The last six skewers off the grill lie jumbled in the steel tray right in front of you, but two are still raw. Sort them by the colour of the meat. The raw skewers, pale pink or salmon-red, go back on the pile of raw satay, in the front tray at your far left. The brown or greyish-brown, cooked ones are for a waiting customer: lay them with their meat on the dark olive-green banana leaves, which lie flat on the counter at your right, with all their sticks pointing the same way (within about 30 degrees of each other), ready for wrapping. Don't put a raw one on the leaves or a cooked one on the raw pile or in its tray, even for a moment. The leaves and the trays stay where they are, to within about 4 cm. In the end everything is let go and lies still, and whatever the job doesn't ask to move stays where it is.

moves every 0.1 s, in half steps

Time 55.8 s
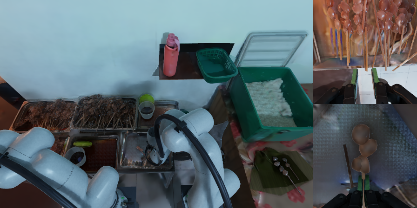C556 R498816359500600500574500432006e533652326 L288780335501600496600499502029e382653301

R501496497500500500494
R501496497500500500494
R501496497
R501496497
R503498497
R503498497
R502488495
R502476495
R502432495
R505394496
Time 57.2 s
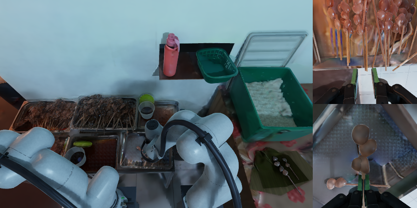C556 R496792360500600501572501431006e545637311 L288780335501600496600499502029e382653301

R522386490
R519432489
R517474490
R512498492494498501494
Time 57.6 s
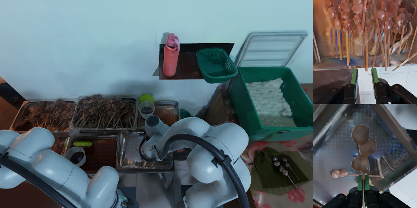C556 R498780359501600503573501431006e550631298 L288780335501600496600499502029e382653301

R506506495494498501494
R504506498494496501494
R500504500
R498504501
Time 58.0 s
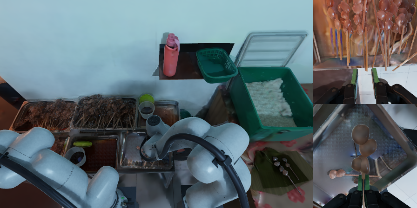C556 R499780359501600501573500432006e550631298 L288780335501600496600499502029e382653301

R495502502
R495502502
R495502502
R495502504
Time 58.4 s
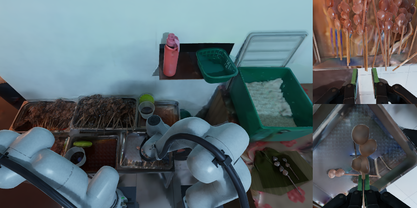C556 R499780358501600500574499432006e550631298 L288780335501600496600499502029e382653301

R495502504
R495502504
R497500503
hold
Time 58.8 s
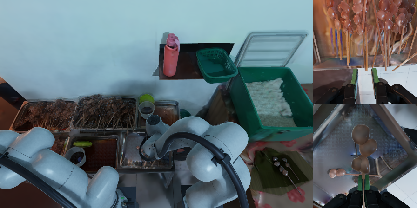C556 R498780359500600500574499432006e550631299 L288780335501600496600499502029e382653301

hold
hold
hold
R511494499 L500500500500500500494
R520488500 L500500500500500500494
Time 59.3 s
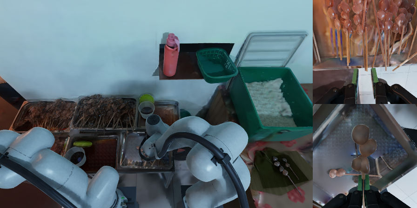C556 R498781359501600499574499432006e550631299 L288780335501600496600499502024e382653301

R529482500
R537474499
R566452496503496501494
R593434493504492500494
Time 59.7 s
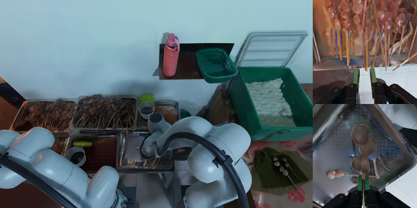C556 R502778360500600497574498433006e552631295 L288780335501600496600499502023e382653301

R633410488506486499494
R658392485508482499494
R675380480508478499494 L510500502
R679374473508476499494 L520498504
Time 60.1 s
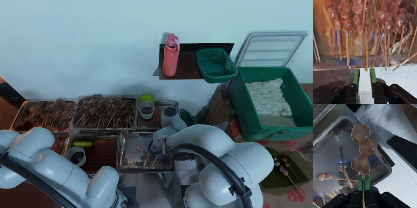C556 R523766361501600497580497440006e559628278 L288781335501600496600499502023e382652301

R677376470509474500494 L538498507
R672378468509474500494 L554496508
R672384468511474499494 L591490511499492503500
R670386469510472498494 L624482516499488503500
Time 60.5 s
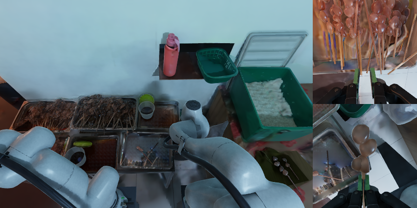C556 R548748359500600498587499450006e567631255 L294783337501600496600499501023e384651301

R669388465510472498494 L663478520499482503500
R665390467508472499494 L689474519499478503500
R662388466508472499494 L704474515499476503500
R660384469508472499494 L709476510499476503500
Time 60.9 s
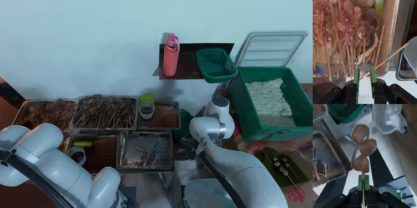C556 R572731355500600500593500462006e569637238 L318783342502600497599498510023e395642300

R656382466505474498494 L708476504499476503500
R654382463505474498494 L706478503500476504500
R650380454505474496494 L703480502500476504500
R650380447505474496494 L701482503500476504500
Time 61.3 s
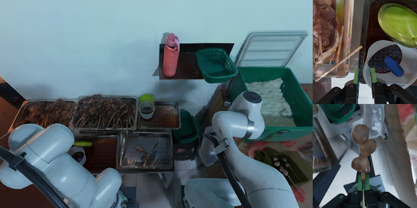C556 R594714349500600502597501474006e569642230 L347783345503600497598497520023e409635297

R643382433503474497494 L699484502500476504500
R639384424503472497494 L697486503501476506500
R633398402503472497494 L695488503501476506500
R629408388503474497494 L693488504501478506500
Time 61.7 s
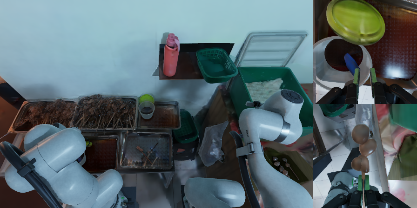C556 R614697336499600503599501487006e569646225 L375784347504600497595498530023e420631292

R626448372503474497494 L691490505501478506500
R624480362505474498494 L689492509502476505500
R624534371505474498494 L688494511504474505500
R622576383505474498494 L688496511504474505500
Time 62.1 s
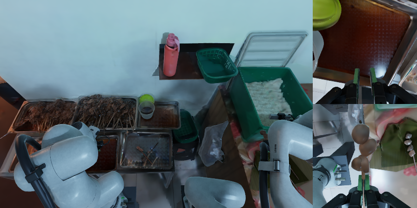C556 R633693316499600504600501499006e569653218 L403786349503600497592498539023e430629289

R620612410505472498494 L686498512504474505500
R614638433503472497494 L685498515504474505500
R613656464505470496494 L684500508504474505500
R613664482506470495494 L684502504504476505500
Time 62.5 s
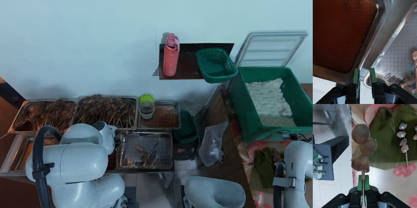C556 R651711302497600504599503512006e572658214 L431787351502600497587499549023e438628288

R612666500506470495494 L682506490504476505500
R612666510506470495494 L681512477504474505500
R604656521504476494494 L672520468503474503500
R596644527501480493494 L663526463503476501500
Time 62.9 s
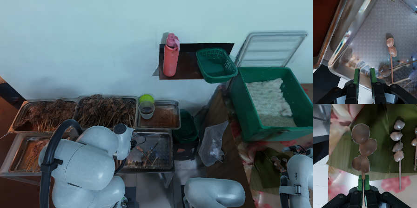C556 R665735299495600507597503523006e580662213 L457789348500600499582501557023e443629289

R582622526499488494494 L639528467502480499500
R575602525499492494494 L619528472501482497500
R561584523499494492494 L609530479501484497500
R551574521499496492494 L606532482498488496500
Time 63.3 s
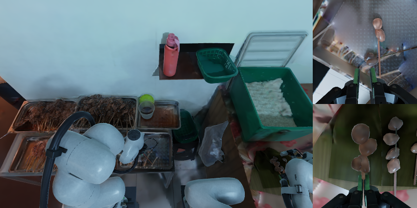C556 R673750300495600507596503526006e590663215 L473792343499600500579501562023e444631295

R537564518499496492494 L601536485498490496500
R526558519499496492494 L593540486498492496500e527532582
R520548520499496494494 L571544492499494498500
R517544519501498493494 L555546495
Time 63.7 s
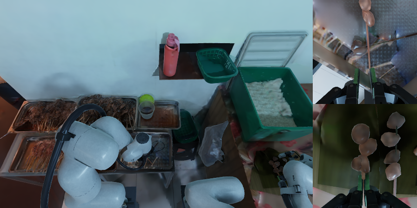C556 R675757300495600506596503527006e593663216 L485798340500600499577500563023e445634305

R515532519501498493494 L536534501
R514522520500498491494 L523522507
R512516521500498491494 L513512509
R511512524500498491494 L509504511
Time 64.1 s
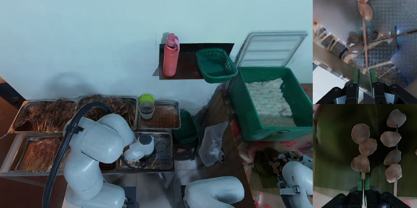C556 R676759300495600506596503527006e594663216 L487801339500600498577501564023e448637311

R510512522499498494494 L509500509
R508512523499498494494 L508498507
R506512519499498494494 L506500504
R504510514
